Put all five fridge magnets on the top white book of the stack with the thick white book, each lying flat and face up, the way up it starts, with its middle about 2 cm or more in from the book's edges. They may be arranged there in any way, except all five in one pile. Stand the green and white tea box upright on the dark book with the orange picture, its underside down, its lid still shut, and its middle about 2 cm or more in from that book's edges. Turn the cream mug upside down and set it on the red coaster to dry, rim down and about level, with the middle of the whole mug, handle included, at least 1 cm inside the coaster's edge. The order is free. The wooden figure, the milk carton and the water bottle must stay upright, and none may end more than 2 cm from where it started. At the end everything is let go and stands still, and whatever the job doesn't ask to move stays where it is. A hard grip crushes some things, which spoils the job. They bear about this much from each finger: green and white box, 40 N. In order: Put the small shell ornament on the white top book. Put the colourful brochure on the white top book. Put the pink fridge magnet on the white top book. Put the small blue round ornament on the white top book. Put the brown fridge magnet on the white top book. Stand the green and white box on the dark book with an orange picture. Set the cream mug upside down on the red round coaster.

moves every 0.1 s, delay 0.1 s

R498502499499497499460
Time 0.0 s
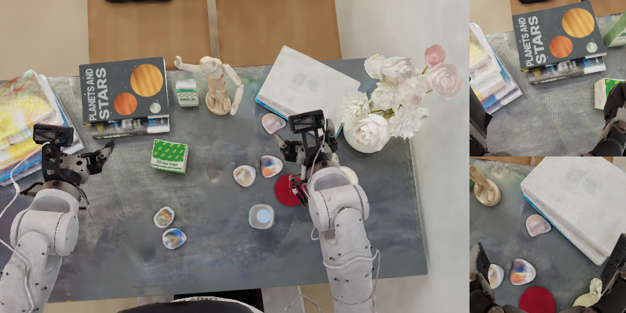C581 R541751307480558579597500525121e569742188 L419738298505558581600503492121e389727176

R496504497498494498460
R497504497496491496461
R498503498495488496480
R497503498494486495492
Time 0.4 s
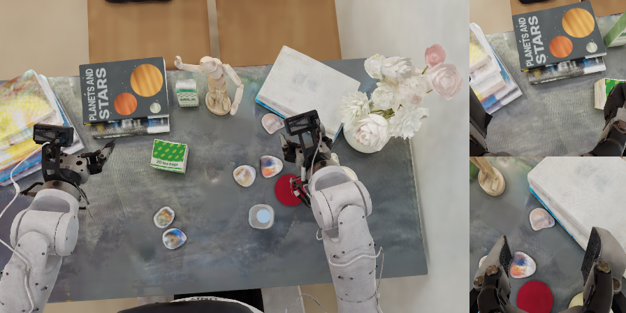C581 R538753306472563572593498537071e573741190 L419738298505558581600503492121e389727176

R497504497494485494500
R493506495494483493500
R492508494494483493500e527487520
R490510493494483493500e528485519
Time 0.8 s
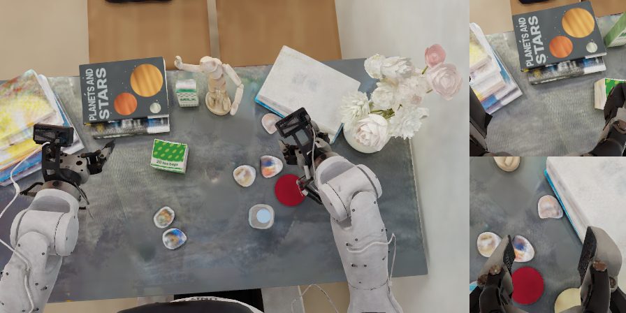C581 R536755303463571560583496555070e578738196 L419738298505558581600503492121e389727176

R491511492495482492500
R488512490495482493500
R488513490495483493500
R486514489495483492500e520482522
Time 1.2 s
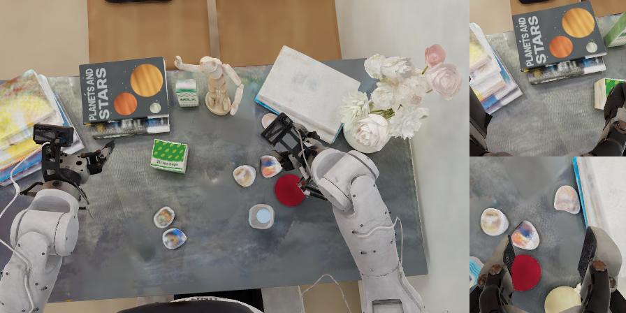C581 R531761298457580542563493577070e587733204 L419738298505558581600503492121e389727176

R486515489495483492500e522479524
R488516489496483491500
R486516489496482491500
R484516488496482491500e504488524
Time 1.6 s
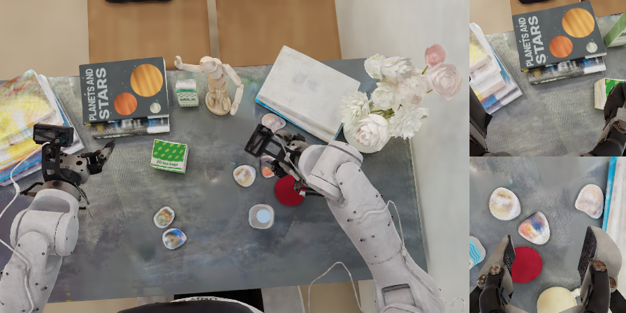C581 R525767293459587526541492591070e591728213 L419738298505558581600503492121e389727176

R484515489496483491500e504486526
R487516489497483490500
R486517489497483490500
R484518488496483490500e492492524
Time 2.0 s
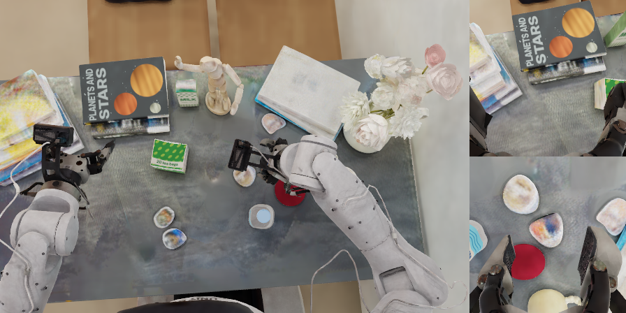C581 R520773289465593514520493598070e590725220 L419738298505558581600503492121e389727176

R485518489496484490500e493489527
R493510495498490494500
R494509496499491495500
R493511494498490494500
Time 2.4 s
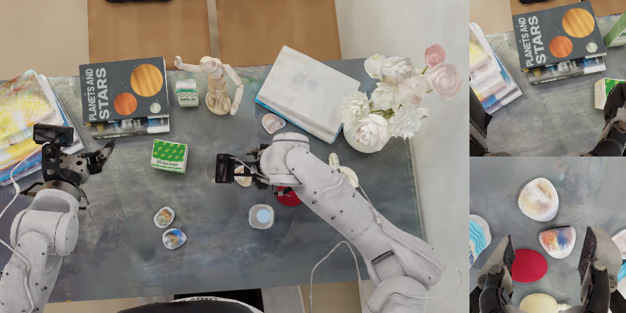C581 R515779284474596503500497600070e587722229 L419738298505558581600503492121e389727176

R491512493498490494500e494488520
R495506497499495496500e503483518
R501505501500497496500
R500506500500497498500
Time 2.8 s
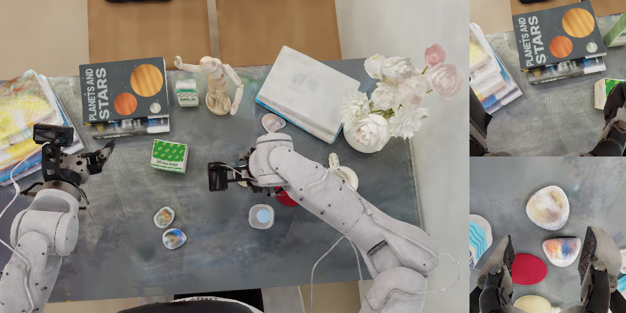C581 R513783282480598499491499600070e585719234 L419738298505558581600503492121e389727176

R497507498499497498500
R497507498499497498500e501487512
R498507498500497498500e503484514
R502506500500498497500
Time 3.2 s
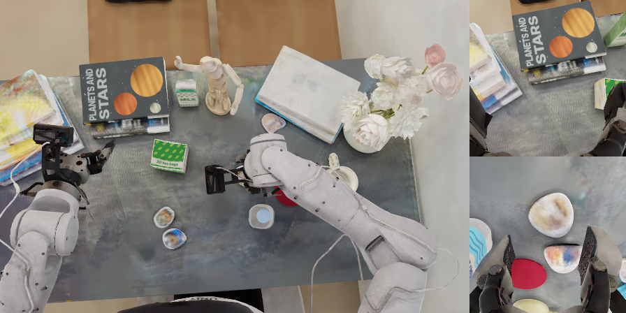C581 R511786281482598497486501599070e584717237 L419738298505558581600503492121e389727176

R501505500500498498500
R499503500e500492507
Re502492506
R502499502
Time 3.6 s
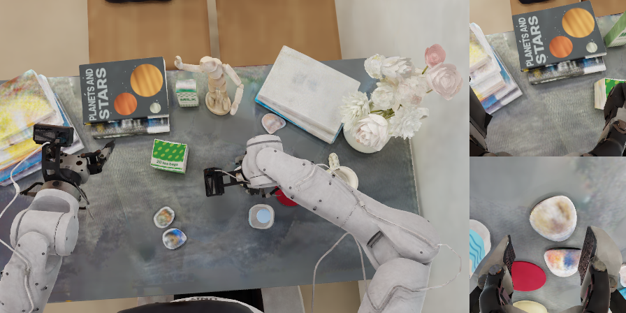C581 R511788281484599496484501599070e584715239 L419738298505558581600503492121e389727176

R502499502
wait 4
R500503500
R499506501
R499506501
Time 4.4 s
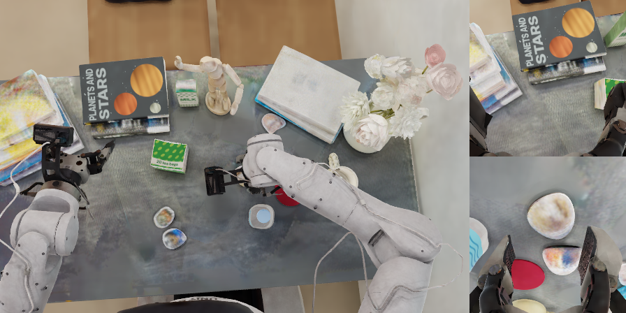C581 R512788282484599497485500599070e585713240 L419738298505558581600503492121e389727176

R498506499e500492507
R498508499e500490508
R501505502
R501505502
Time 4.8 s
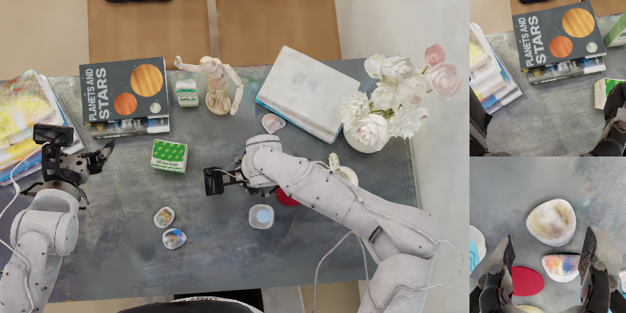C581 R511791281484599496484501599070e584712241 L419738298505558581600503492121e389727176

R499506502
R499505500
R498506499e499496504
R498508499e498496504
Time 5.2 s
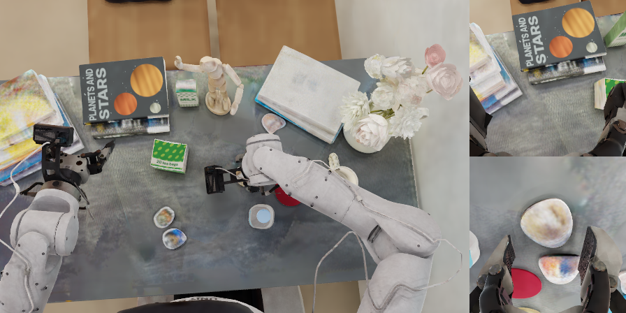C581 R511792282484599497485501599070e584712242 L419738298505558581600503492121e389727176

R500505501
R499503501
R498504500
R498504500
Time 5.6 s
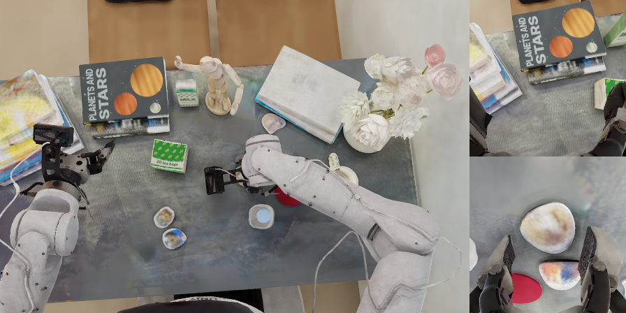C581 R511794282484599497484501599070e583711243 L419738298505558581600503492121e389727176

R499503499
R499503498
R499503498
R499504498
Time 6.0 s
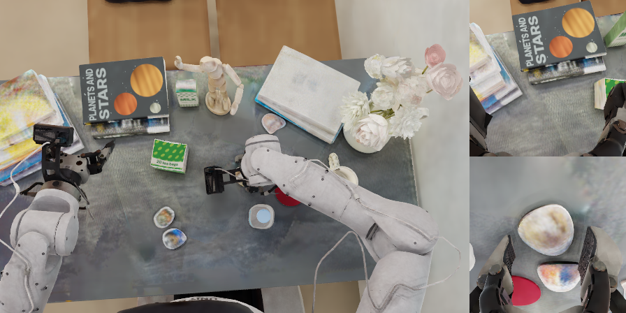C581 R511795282484599497484501599070e583711243 L419738298505558581600503492121e389727176

R498503499
R498503498
R498503498
R499504498
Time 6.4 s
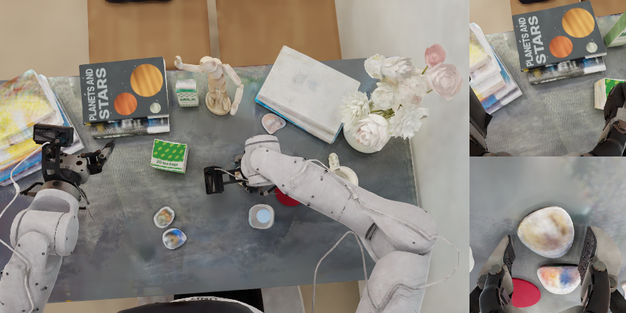C581 R511796282484599497484501599070e583711243 L419738298505558581600503492121e389727176

R499504499
R500500500
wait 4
R500500500
R500500500500500500495
R500500500500500500495
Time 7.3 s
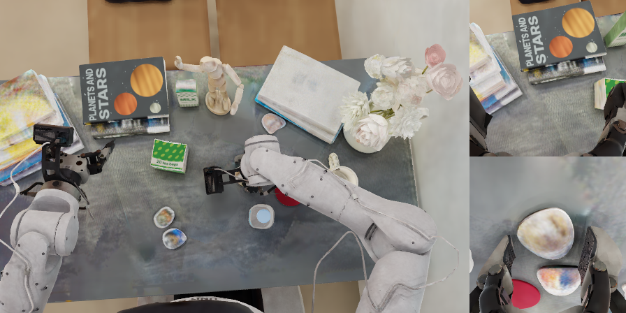C581 R510796282484599497484501599070e582712243 L419738298505558581600503492121e389727176

R500500500500500500490
R500500500500500500490
R500500500500500500490
R500501501500500500490
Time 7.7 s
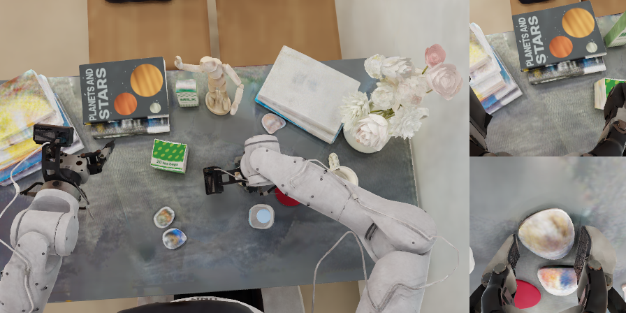C581 R510796282483599496484501599058e582712243 L419738298505558581600503492121e389727176

R500501501500500500490
R501501501501501500490
R501501501501501499490
R501501500500500499495
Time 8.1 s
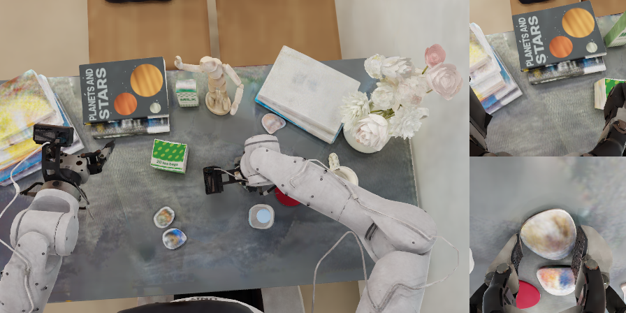C581 R510796282483599497485500599054e582712243 L419738298505558581600503492121e389727176

R501501499500500500495
R501501499500500500495
R501501499500500500505
hold
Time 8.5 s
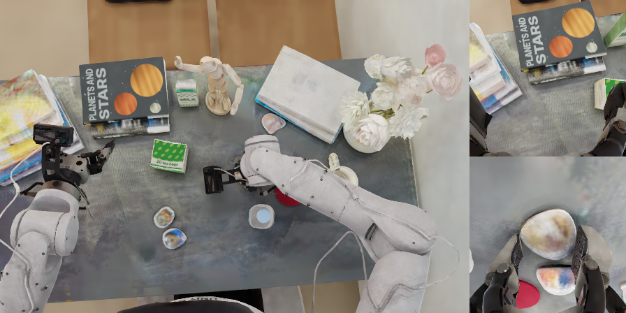C581 R510796283483599497485500599054e583711243 L419738298505558581600503492121e389727176

hold
R502491499
R504482498
R506468502501503502500
R509458507502507504500
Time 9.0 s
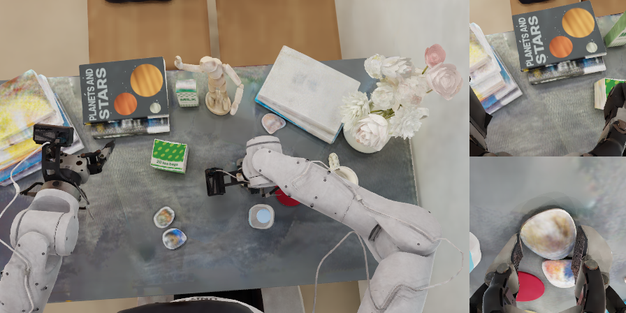C581 R512790281484599497486501599054e587709242 L419738298505558581600503492121e389727176

R517451514503511507500
R522449518503514509500
R527451526503517509500
R527455530503517508500
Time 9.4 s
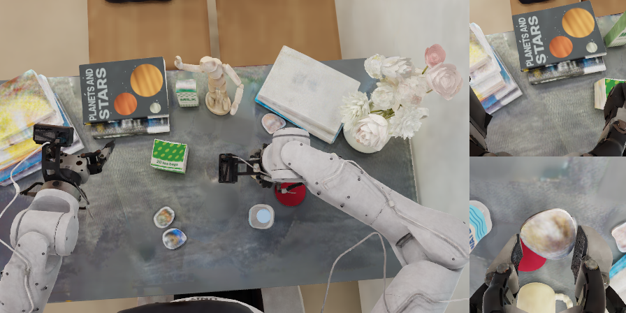C581 R521773287474597502505499600054e597702238 L419738298505558581600503492121e389727176

R526461536503518507500
R525464539502518507500
R520472539500517505500e504485504
R517479538500515503500e498487509
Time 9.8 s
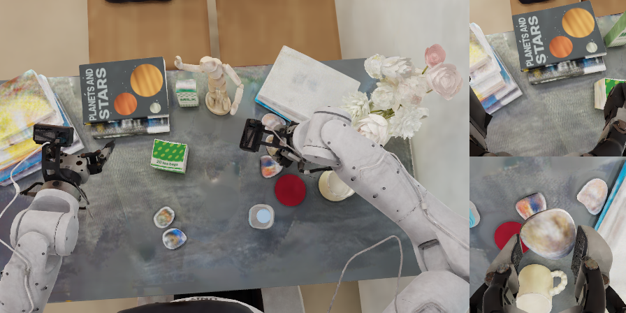C581 R531760300468594511530500595054e602697236 L419738298505558581600503492121e389727176

R512484532500512502500
R508488533499513501500
R506491536498514500500
R503492533499512500500
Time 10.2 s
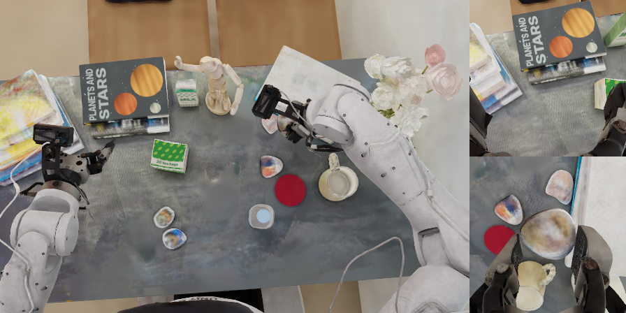C581 R536757313470594514548502588054e598694241 L419738298505558581600503492121e389727176

R499498533499512499500
R496503536498513498500
R495504531498511498500e473492523
R492510527498510497500e472493521
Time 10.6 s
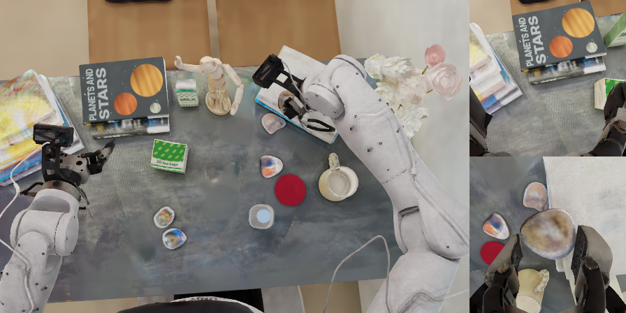C581 R536759324475596515561503580054e590694248 L419738298505558581600503492121e389727176

R491516528499510496500
R487518525499509497500
R492510515499506499500
R493509510500503499500
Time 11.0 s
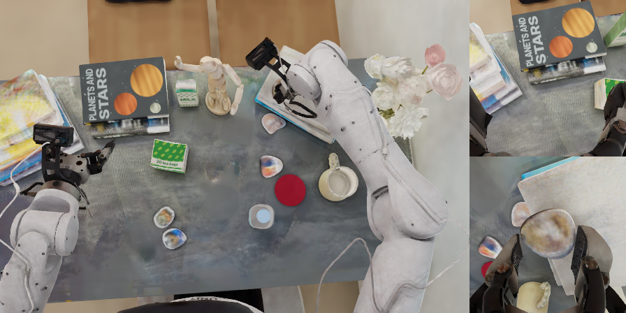C581 R532766334482597515571502570054e577694255 L419738298505558581600503492121e389727176

R493511509501503499500
R491513507
R493511505500501500500
R495509504
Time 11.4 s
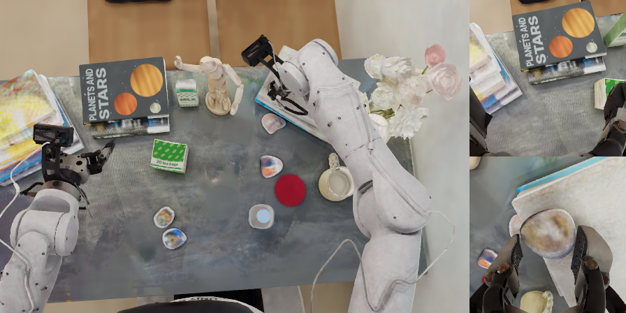C581 R531771336484597516573501568054e572695257 L419738298505558581600503492121e389727176

R495507504
R495506503e493497503
R496506502e494497503
R497504503
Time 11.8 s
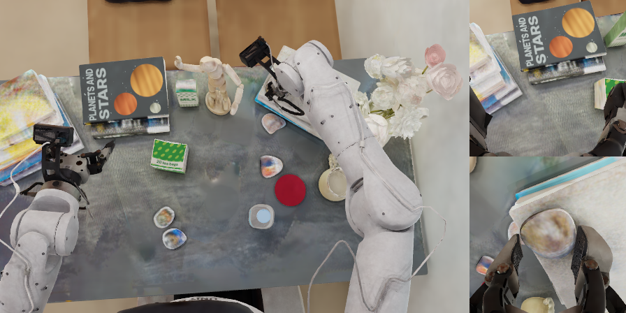C581 R530775337485598516573501568054e568696257 L419738298505558581600503492121e389727176

R495503503
R495501502
R496500501
R497499501
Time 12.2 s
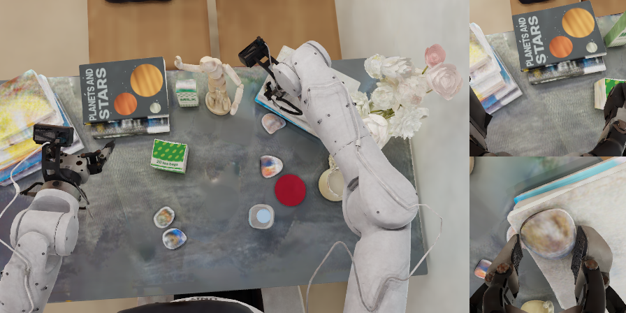C581 R529776338484597516574500568054e567695258 L419738298505558581600503492121e389727176

R497499501
R498499501
hold
hold
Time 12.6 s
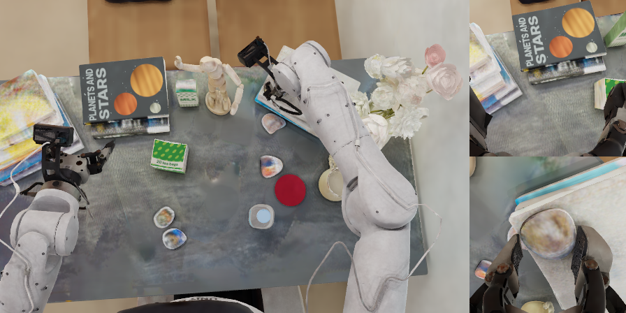C581 R529776338484597516573501568054e567695258 L419738298505558581600503492121e389727176

hold
R500499500500501500514
R500500500500501500512
R500500500500501500509
hold
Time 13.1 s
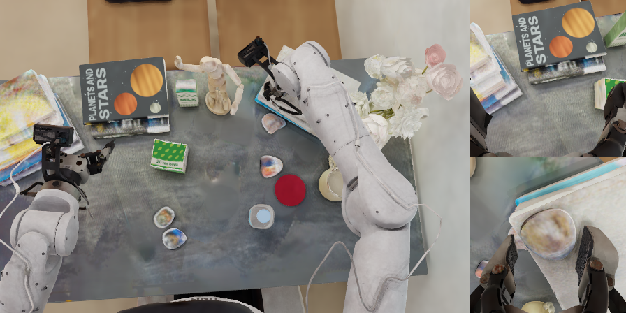C581 R529776338484597517574501568065e568695258 L419738298505558581600503492121e389727176

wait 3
R502493493499502501500
R504486486497505501500
R507484477496508501500
R507486470496509501500
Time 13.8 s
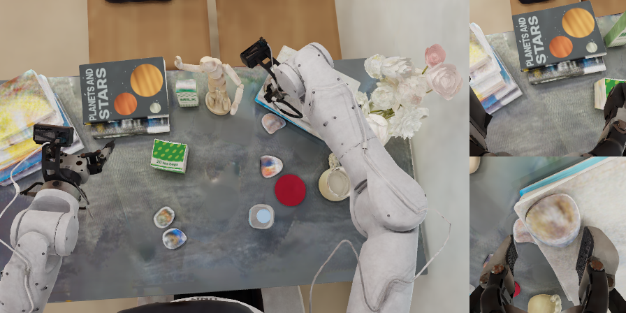C581 R530772334484598515578503563065e572695256 L419738298505558581600503492121e389727176

R506491472497507501500
R505498470496507499507
R503501466496509498507
R502502462496509498505
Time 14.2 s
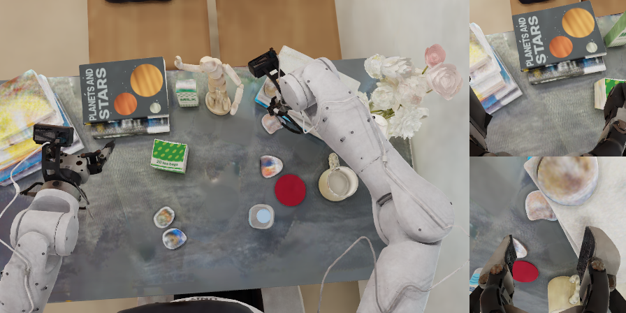C581 R532769320487598511586506550071e583695251 L419738298505558581600503492121e389727176

R501502473497505498500e515493494
R500507474497504497500e510493496
R500510472498506495500
R498512465497506496500
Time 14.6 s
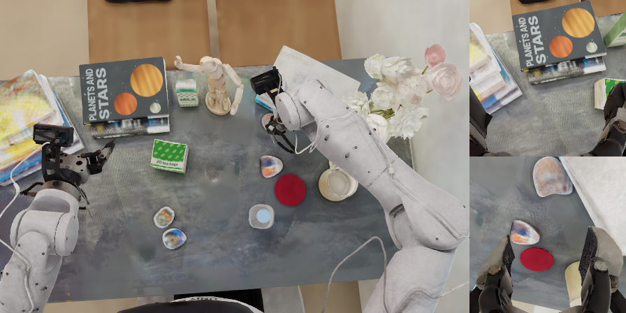C581 R532771310491599508590505543072e588694249 L419738298505558581600503492121e389727176

R498510474497504497500
R498514476498502497500
R496517476499502498500e504500497
R495519473499501498500e504500497
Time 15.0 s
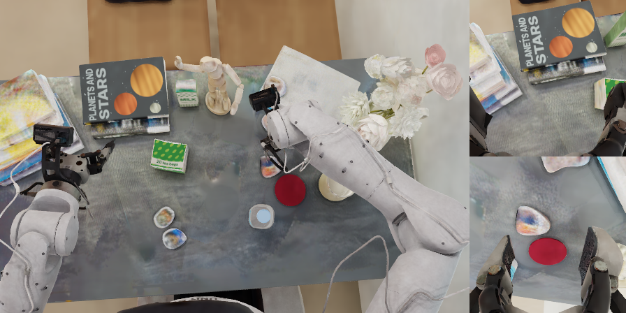C581 R530777298495600505593503536072e591696247 L419738298505558581600503492121e389727176

R498514479
R498507489
R499509491
R499510493
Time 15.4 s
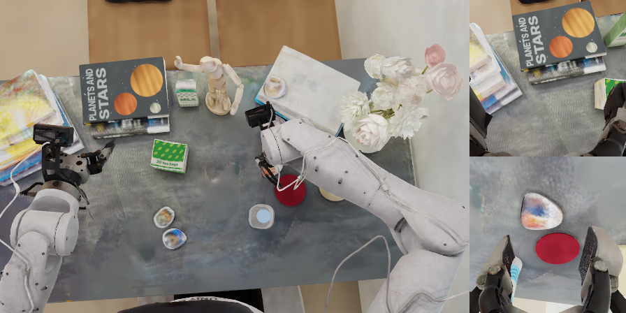C581 R529781292496600505593502536072e591697246 L419738298505558581600503492121e389727176

R499511492
R499509493
R499507494e499498502
R499507495e499497502
